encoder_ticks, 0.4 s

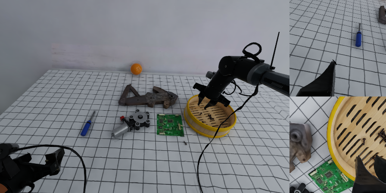R joints 6 111 -92 2 61 47, 431 -243 102, 16 2 -99, -63 -77 -12, 22. L joints 2 21 -8 0 25 -11, 185 305 122, 82 3 -56, 14 -98 14, 91. Camera 23 30 512, 74 -2 -68, 1 -100 4
2119,3312,996,2074,2745,2583,22,2076,2288,1960,2044,2329,1918,91

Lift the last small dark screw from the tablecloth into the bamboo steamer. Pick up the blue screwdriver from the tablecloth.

2258,3149,1210,2055,2760,2240,22,2049,2639,1744,2044,2438,1941,80
